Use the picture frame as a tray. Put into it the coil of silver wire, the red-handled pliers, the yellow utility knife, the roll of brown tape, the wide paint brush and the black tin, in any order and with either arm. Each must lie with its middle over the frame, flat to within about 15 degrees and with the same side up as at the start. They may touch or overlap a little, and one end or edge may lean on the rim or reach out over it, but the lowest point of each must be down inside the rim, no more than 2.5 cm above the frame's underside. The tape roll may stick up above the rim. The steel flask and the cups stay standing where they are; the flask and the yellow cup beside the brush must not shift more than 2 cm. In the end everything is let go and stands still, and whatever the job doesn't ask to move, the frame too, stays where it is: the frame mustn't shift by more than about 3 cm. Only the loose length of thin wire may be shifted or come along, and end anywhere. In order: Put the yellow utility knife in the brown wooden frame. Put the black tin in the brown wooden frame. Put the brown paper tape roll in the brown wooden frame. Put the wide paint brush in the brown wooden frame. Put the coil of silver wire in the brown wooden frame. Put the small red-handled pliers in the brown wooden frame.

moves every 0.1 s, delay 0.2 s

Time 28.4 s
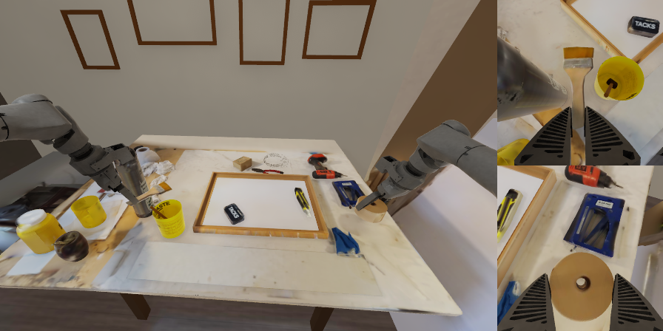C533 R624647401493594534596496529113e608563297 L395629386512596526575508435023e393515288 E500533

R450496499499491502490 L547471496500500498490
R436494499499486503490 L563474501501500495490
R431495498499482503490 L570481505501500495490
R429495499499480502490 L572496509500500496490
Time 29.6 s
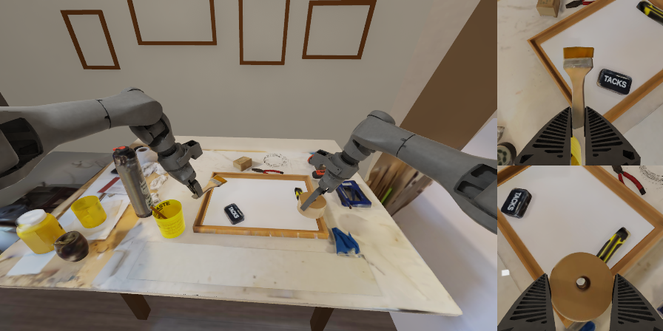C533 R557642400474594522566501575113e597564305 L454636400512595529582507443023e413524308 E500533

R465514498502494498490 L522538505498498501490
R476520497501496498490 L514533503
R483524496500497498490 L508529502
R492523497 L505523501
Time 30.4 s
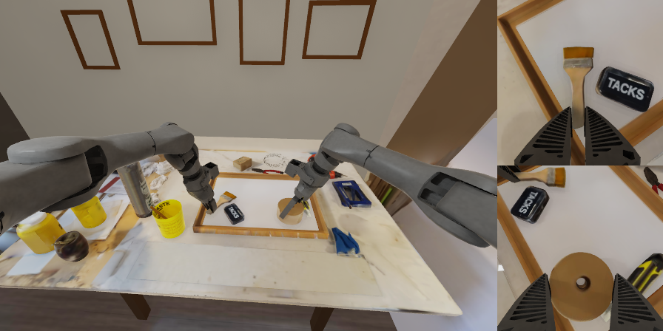C533 R542652399474594523560497580113e588569306 L461658403508596527583508445023e427535315 E500533

R500505498500500500508 L503502500500499500534
R499503498500499500508e503496501 L503501499500500499530e501496501
R499503498e502496501 L503501498500500499506e501495500
R502500501 L503496503
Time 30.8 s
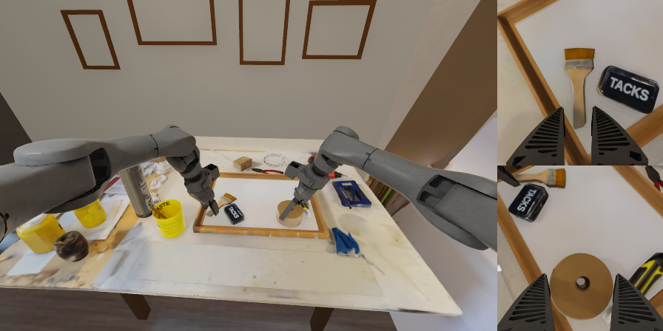C533 R541654399474594522560498580118e588570306 L461660402507596526584509446054e428536315 E500533

L504497502
R499502498
R499502499
R500502499
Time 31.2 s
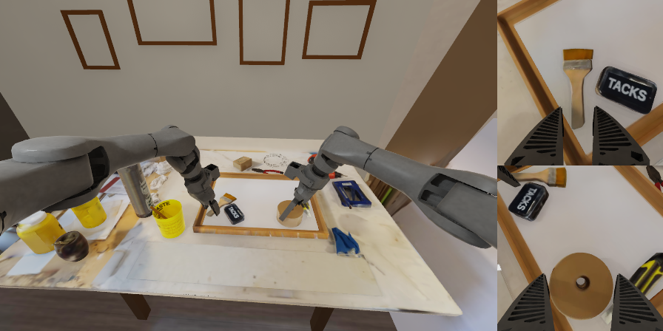C533 R542654399474594523559497581119e588569306 L462659403508596527584509446055e428535315 E500533

hold
hold
hold
hold
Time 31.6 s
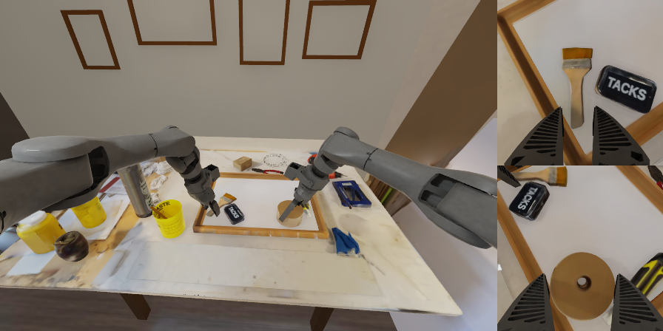C533 R542654399474594522559497581119e589569306 L462659403508596527584508446055e428534315 E500533

hold
R500495500 L500493499
R501490499 L500485498
R503478497 L498469492500500499500
R504469496 L496457486501501498500
R519464499499502501467 L491456472503502498500
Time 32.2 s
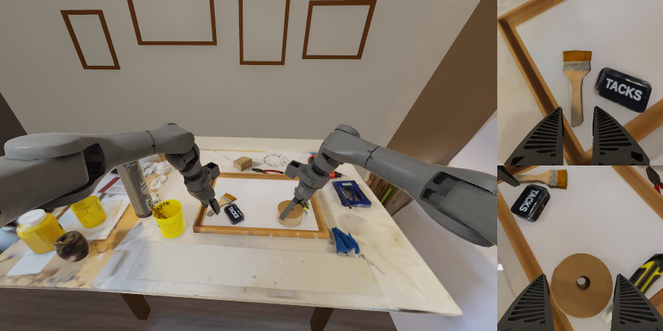C533 R542650399474594522559497581119e591567306 L463653402509596527584508446055e422532312 E500533

R534464502499503502467 L488460459504502497500
R550479507500507502460 L485467447503502497500
R555492509501509502469 L483473442502502498500
R556505510500512501475 L483475438
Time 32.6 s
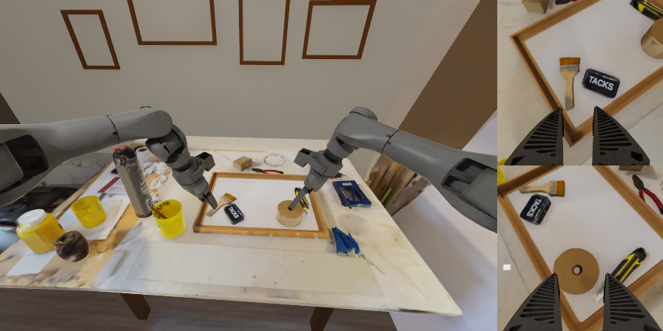C533 R553638399473594523562499578071e597562306 L462636387515594532582507443055e404526301 E500533

R554514509500513499493 L483475437
R542518509500511499500 L485476443499499501500
R532521508500509499500 L486476451
R518517506500506499500 L490482468
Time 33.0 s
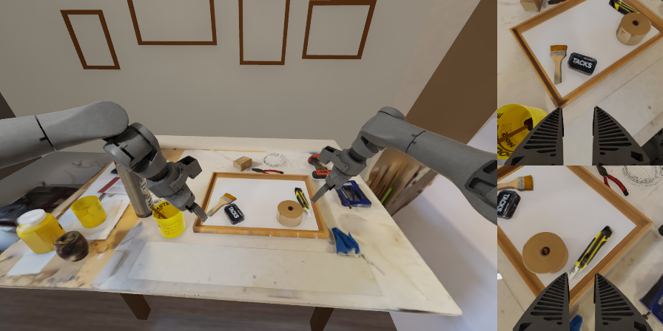C533 R574642404478594528574498567046e601562303 L458626362516594531582505443055e389523284 E500533

R507513503 L492487480
R501506502 L496493491
R500502501 L497497498
hold
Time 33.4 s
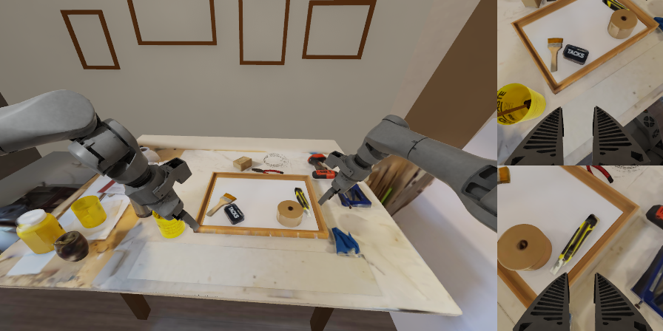C533 R579646406480594529578497563046e600563303 L456621353515594532582506443055e385520275 E500533

hold
hold
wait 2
B505498502
B509496505
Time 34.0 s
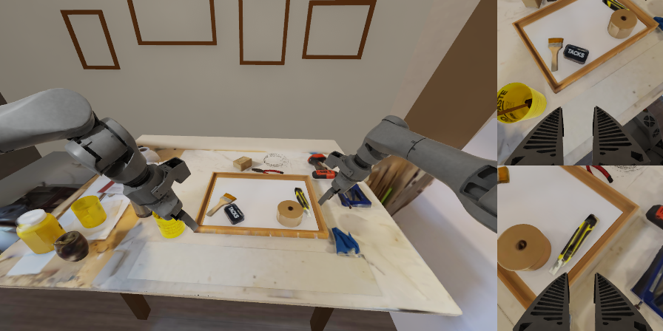C533 R579647406480594529577497563046e600563304 L455621353515594532582506443055e385520274 E500533

B514494508
B517492509
B519491510
B520490510
B520490510
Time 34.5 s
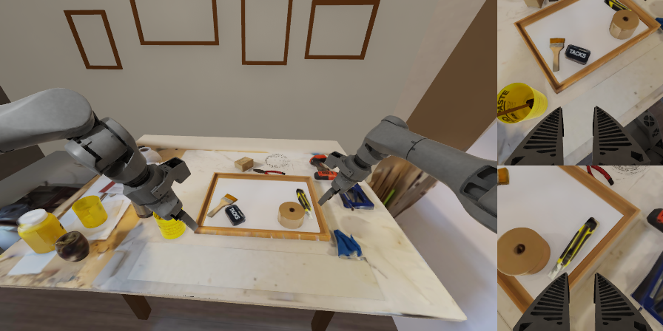C533 R579647407480594529577497564046e600563305 L455621353515594532582506444055e385520275 E500533

B521490510
B521490510
B521490510
B521491511
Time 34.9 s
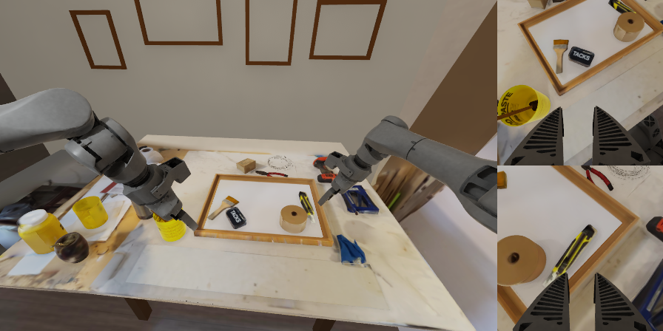C532 R576645410480594529577497563046e597561307 L452619357515594532582506443055e382518279 E500533

B521491511
B521491511
B520490510
B520490510
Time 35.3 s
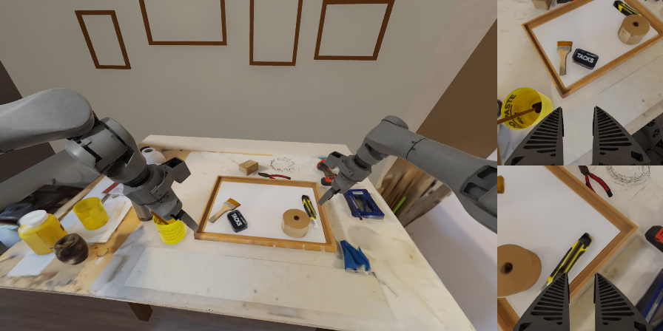C533 R577644409480594529577497563046e598560306 L453618356515594532582506443055e383517278 E500533

B520490510
B520490510
B521490511
B521490511
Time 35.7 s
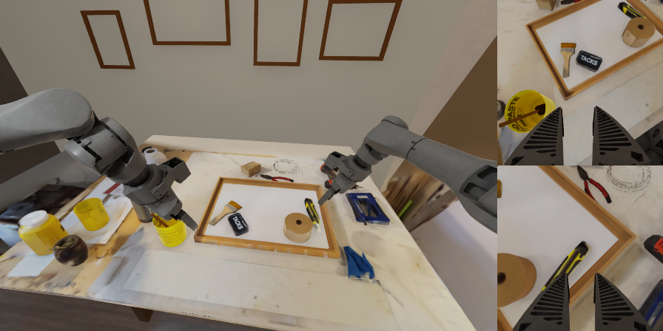C533 R579645405480594529578497563046e599562302 L455619352515594532582506443055e384518274 E500533

B521490510
B521490510
B520490510
B520490510
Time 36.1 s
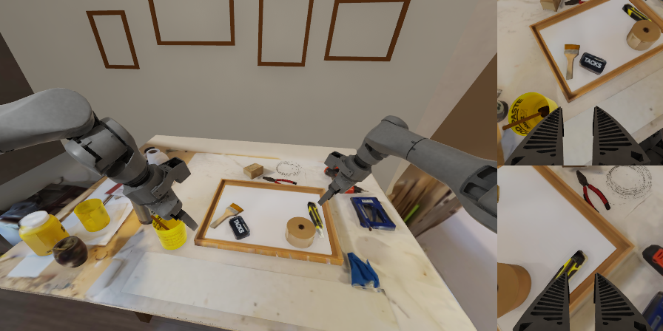C533 R579645414480594529578497563046e599561311 L454619361515594532582506443055e384518283 E500533

B520490510
B520490510
B521490510
B521490511
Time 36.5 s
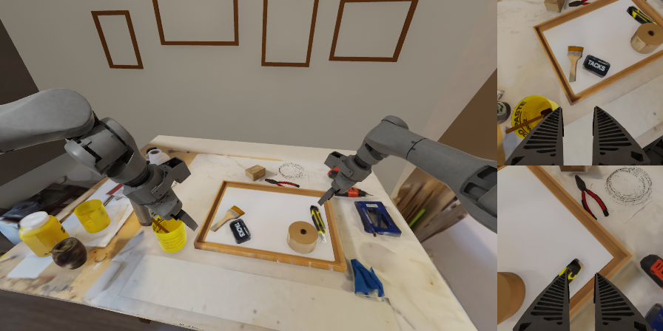C534 R577648406480594529578497563046e596565303 L452622353515594532582506443055e381521275 E500533

B521490511
B521490511
B520490510
B520490510
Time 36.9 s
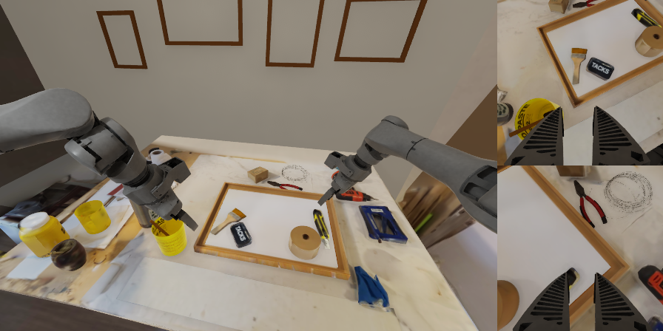C532 R578646408480594529577497563046e598562305 L454620355515594532582506443055e384519276 E500533

B520490510
B520490510
B521490510
B521490510
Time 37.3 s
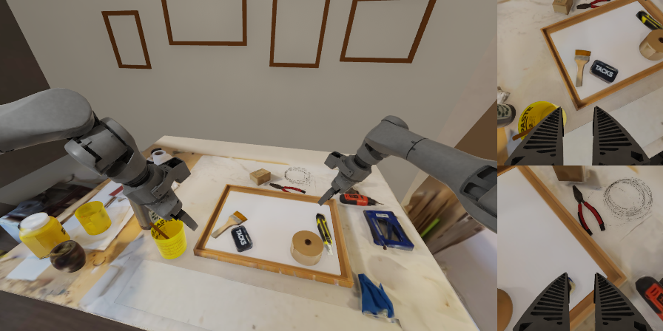C533 R577645405480594529578497563046e597562302 L453619352515594532582506443055e382518274 E500533

B521490511
B520490511
B520490511
B520490510
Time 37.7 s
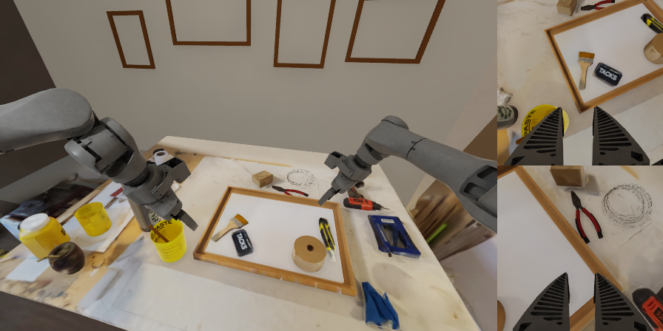C532 R578646411480594529578497563046e599563308 L454620358515594532582506443055e384519279 E500533

B520490510
B520490510
B520490510
B520490510
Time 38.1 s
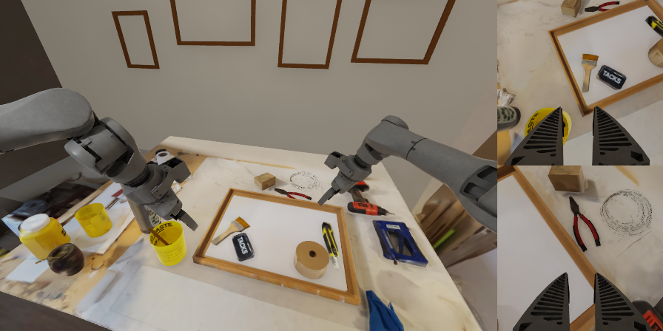C533 R581648414480594529577497563046e601565311 L457622361515594532582506443055e386521282 E500533

B521490510
B521490510
B521490511
B521490511
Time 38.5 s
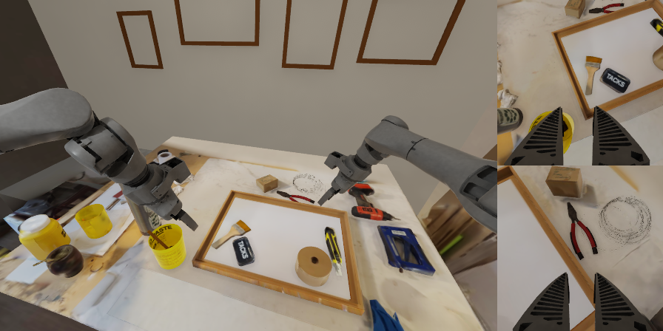C533 R576650410481594529579497562046e594567307 L451624359516594531581506442055e379523282 E500533

B520490511
B520490510
B520489510
B520489510
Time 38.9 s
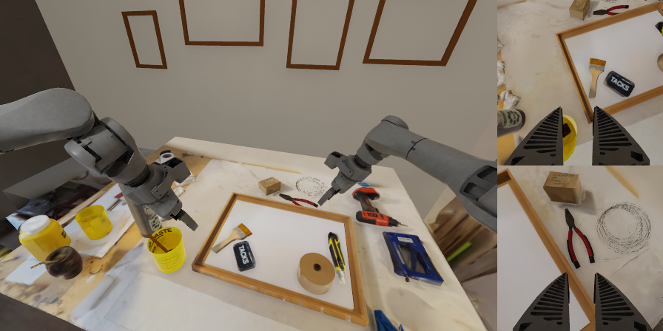C533 R579648402480594529577497563046e600564299 L455622349515594532582506443055e385521270 E500533

B520489510
B520490510
B520490510
B520490511
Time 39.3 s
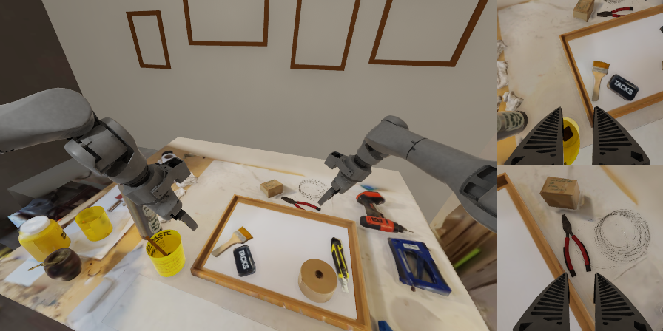C532 R578647408480594529578497563046e597564305 L453621356515594532582506442055e382520278 E500533

B520490511
B520490511
B520490510
B520490510
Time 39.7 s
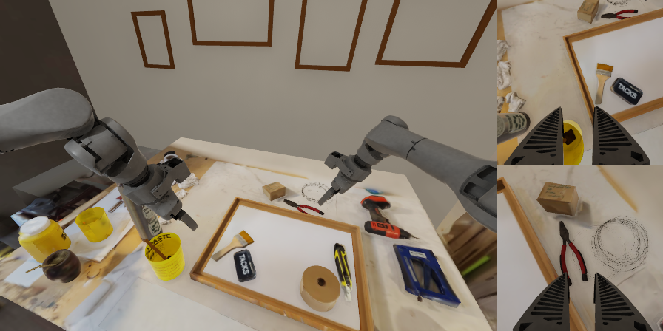C533 R580646407480594529578497563046e600563304 L456620355515594532582506443055e385519276 E500533

B520489510
B520489510
B520489510
B521489510
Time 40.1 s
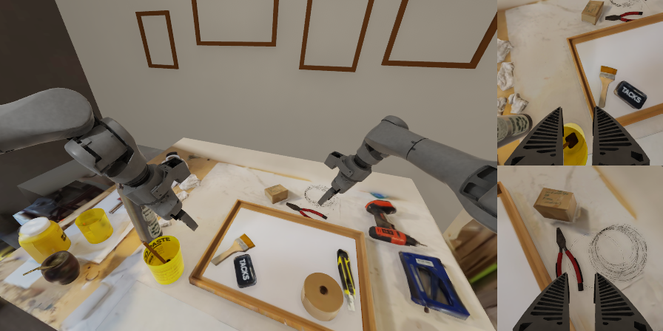C533 R578646411480594529578497563046e597562308 L453620358515594532582506443055e382519280 E500533

B521490510
B521490511
B520490511
B520490511
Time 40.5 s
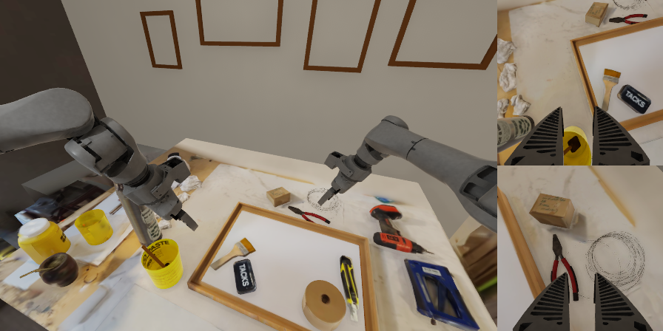C533 R578645409480594529578497563046e598562306 L454619357515594532582506443055e383518278 E500533

B515492507
B511494504
B507495502
B504497501
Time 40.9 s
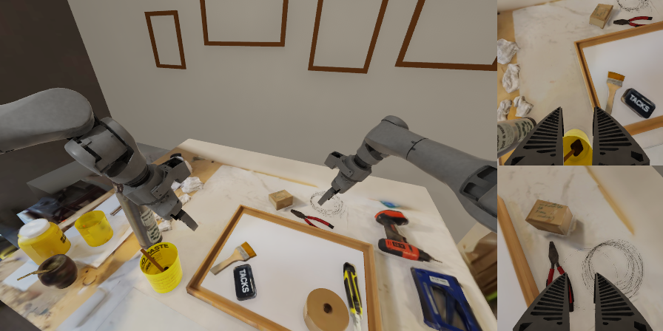C532 R574643410481594529578497562046e593559306 L449617359516594531581506442055e377515281 E500533

hold
hold
hold
R500507504
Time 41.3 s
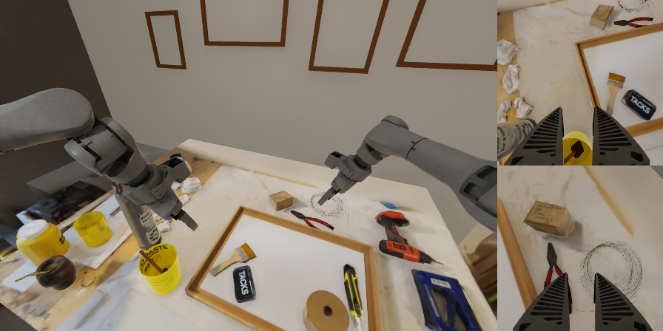C532 R574643409481594529579497562046e592560306 L449617358516594531581506442055e377515281 E500533

R499513509501500501500
R496520511502500502500
R497526511502501502500
R496526509
R495524506
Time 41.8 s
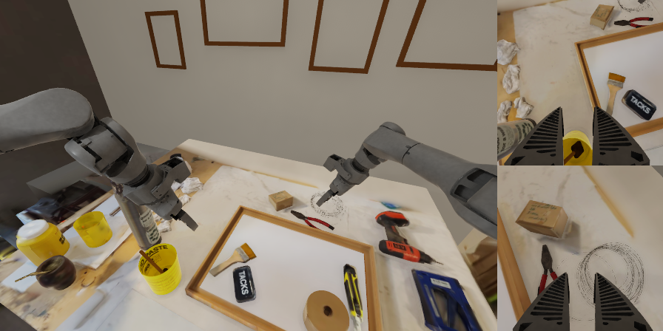C532 R574650413479593531579497561046e588561307 L449617358516594531581506442055e377515281 E500533

R496521505
R497520502
R497515502e492506500
R498512501
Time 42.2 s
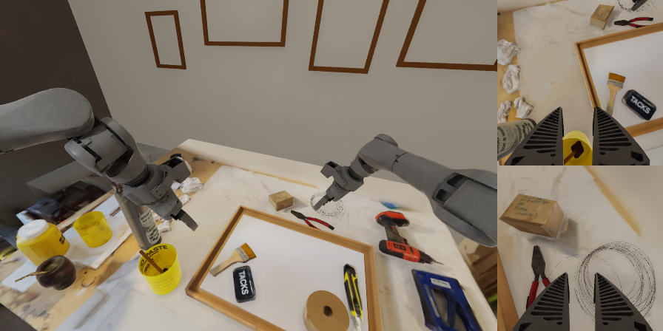C532 R573658415478592532580498560046e583564309 L449617358516594531581506442055e377515281 E500533

R498506502e497504499
R498503502e499504498
R499501502e500503498
R499500502
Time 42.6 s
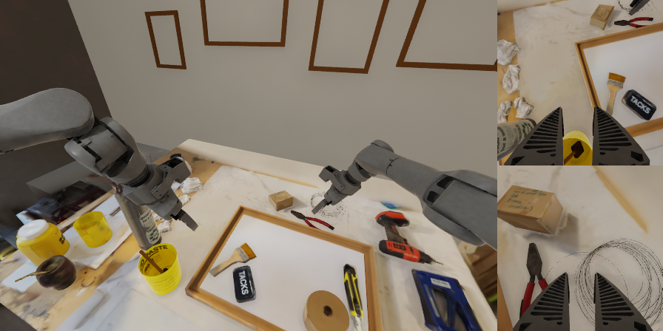C532 R573661415478592531580498560046e580564309 L449617358516594531581506442055e377515281 E500533

Re502503498
Re503504497
Re503504497
Re503504497
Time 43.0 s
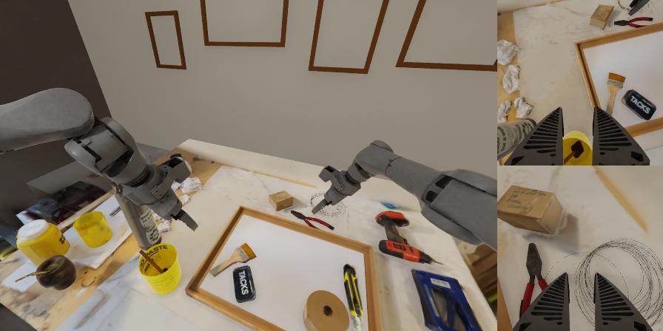C532 R573661415478593531580498560046e579564310 L449616358516594531581506442055e377515281 E500533

Re503504497
Re503504497
Re503504497
Re503504497
Re503504497
Re503504497
Re503504497
R499500502501499500492e505502497
R499500502501499500492e505502497
R498499501501499500482
R498499500500500500486
R501501499500501500471
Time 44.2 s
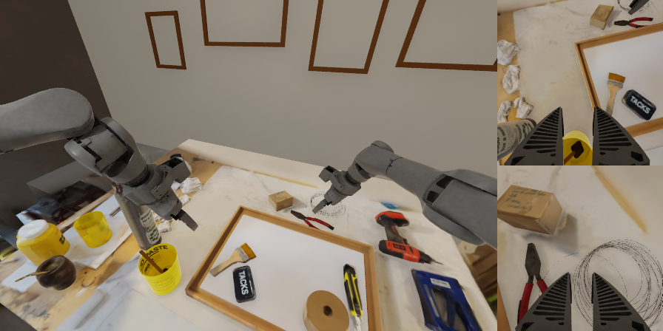C531 R572661416478592532579497561029e580564310 L449616358516594531581506442055e377515281 E500533

R501501500500500500478
R501500500500500500495
R500500500500500500495
R500500500500500500495
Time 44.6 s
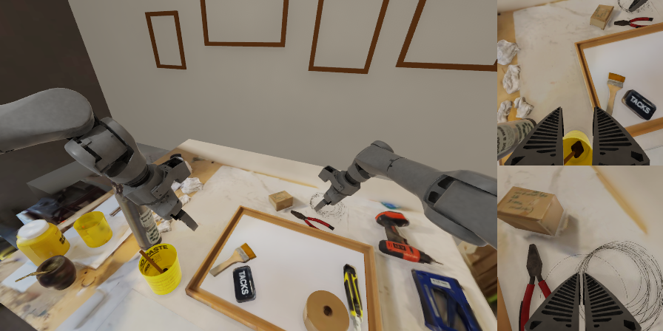C531 R572661416478592532579498561005e581564309 L449616358516594531581506442055e377515281 E500533

R502495499
R502489498
R501476492
R501466488
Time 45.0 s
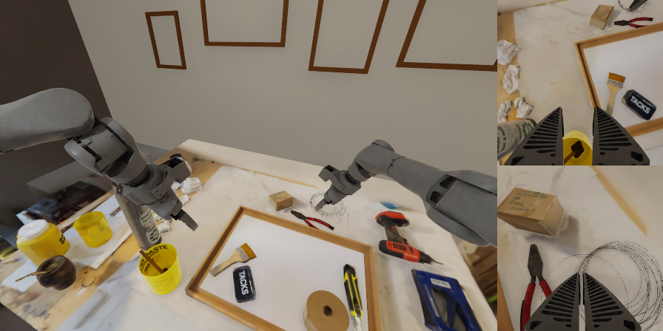C531 R573659415478592532579498561005e584564308 L449616358516594531581506442055e377515281 E500533

R503475486499501500495
R503486488e513501492
R501494494
R501500496
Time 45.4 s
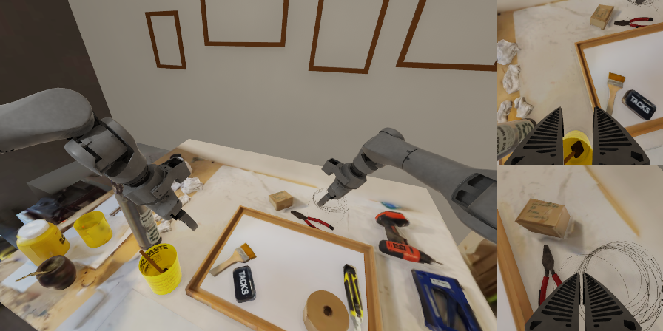C532 R572649411478592532580498560005e591562305 L449616358516594531581506442055e377515281 E500533

R501501499
hold
hold
R497499494
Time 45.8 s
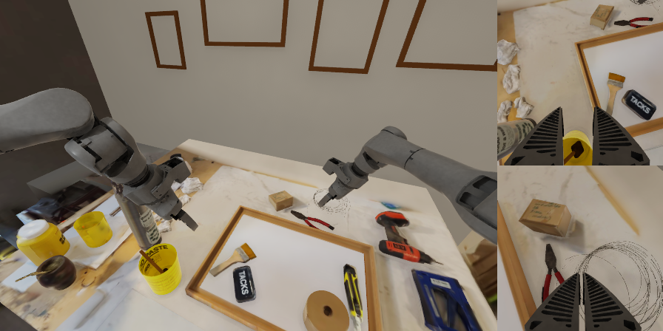C532 R572649410478592531580498560005e593563303 L449616358516594531581506442055e377515281 E500533

R494498487
R487498468499496501495
R483498454499493501495
R480498441499490501495
R478498433498487501495
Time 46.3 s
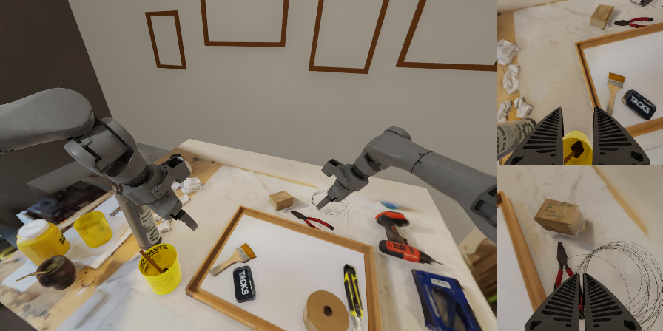C532 R566646400475592531577499564005e599565297 L449616358516594531581506442055e377515281 E500533

R478499430498486500495
R477498431499486500495
R478501434499487500495
R480503438499488499495
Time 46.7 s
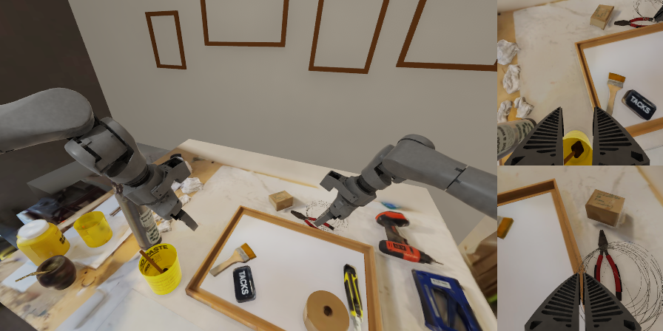C532 R555644374468592524563501578005e611565283 L449616358516594531581506442055e377515281 E500533

R481504446500489499495
R481506450501491499495
R484510457501493499495
R485515460500494498495
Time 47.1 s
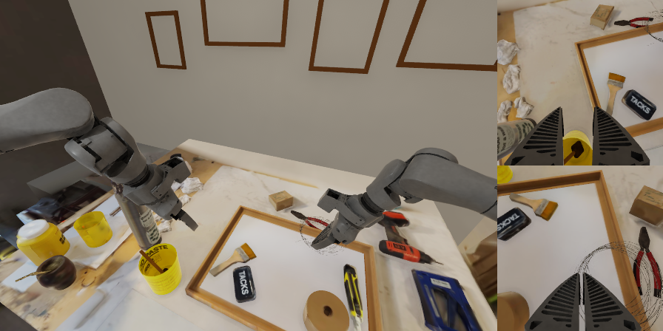C532 R547644353466592520551500586005e618564272 L449616358516594531581506442055e377515281 E500533

R489519472500496499495
R492522480
R495521489
R497519494
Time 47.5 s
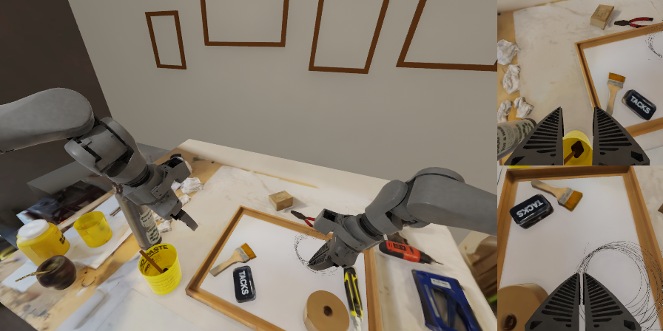C532 R543651342467592519546498589005e619564266 L449617358516594531581506442055e377515281 E500533

R498513498
R498508499
R498505500501499500531
R498503500500499500531
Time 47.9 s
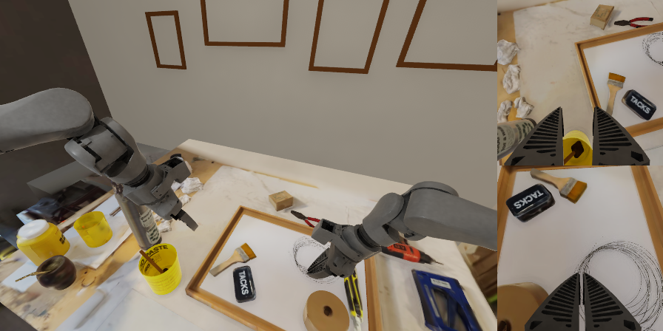C532 R543656340467592519546499589005e619566264 L449617358516594531581506442055e377515281 E500533

R497501499500500500523
R498500500500500500505
hold
hold
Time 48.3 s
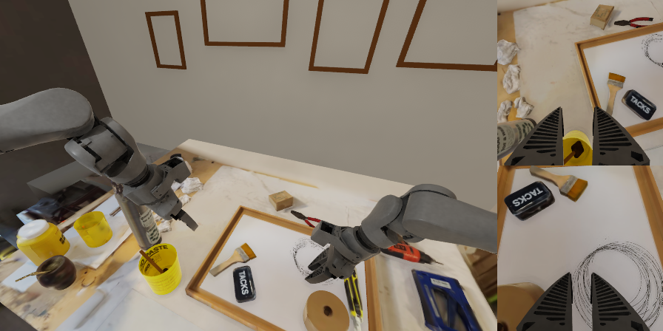C532 R543657340467593519546498589034e619566264 L449617358516594531581506442055e377515281 E500533

hold
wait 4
R501493500
R502486499
R507470508
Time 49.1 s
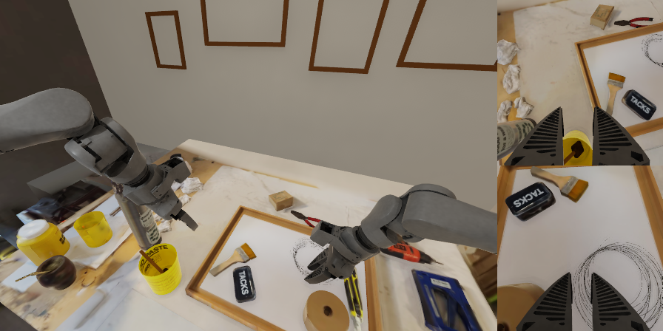C532 R542656340467592519545498589035e619565265 L449617358516594531581506442055e377515281 E500533

R512459516499500500500
R518461540499502500506
R522469560499504500506
R518478570500506500520
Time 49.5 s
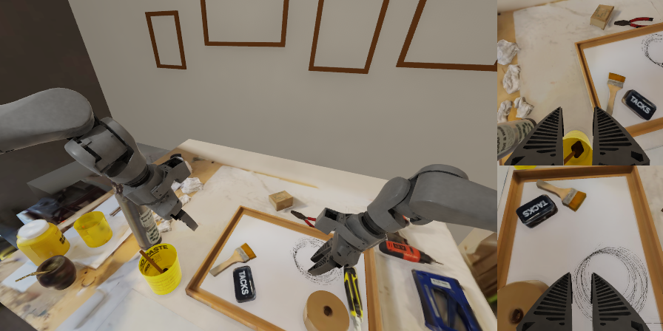C532 R547644345467593516545501589037e619562270 L449616358516594531581506442055e377515281 E500533

R516482574501508500517
R514489573502509499515
R513493573502510498508
R509499564501508498505
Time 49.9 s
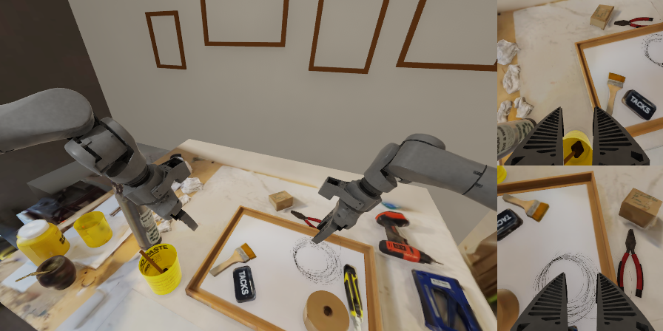C532 R555640372470594519554500584057e611562285 L449616358516594531581506442055e377515281 E500533

R507502557501507498500
R502502540502504500500
R499501525
R500502511
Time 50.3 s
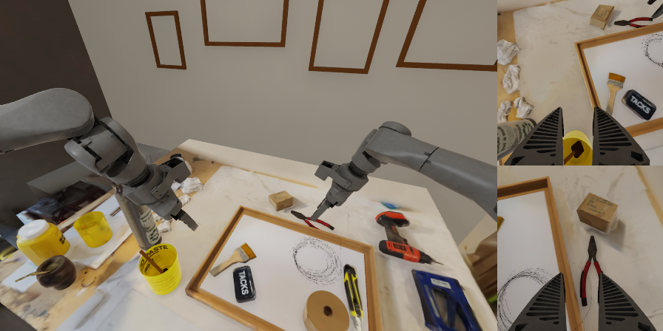C531 R560641393475594523563498578061e602561298 L449617358516594531581506442055e377515281 E500533

R499500504
hold
hold
hold
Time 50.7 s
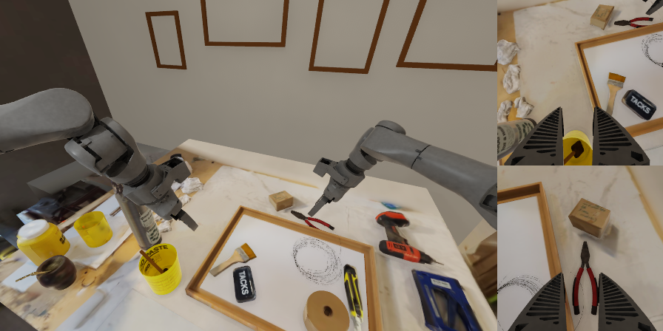C532 R560642396475594523563498578061e598561301 L449617358516594531581506442055e377515281 E500533

R499507504499500499500
R498513508
R496519511497500497500
R496525510496501495500
R493522510497500497500
R493521507498500498500
